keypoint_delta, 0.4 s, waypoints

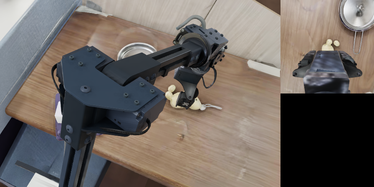R 91 557 334, -18 98 3, 19 1 98, 55. Camera 617, 0 86 51, 100 0 0

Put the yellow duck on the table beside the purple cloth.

R501542499497499494496499503
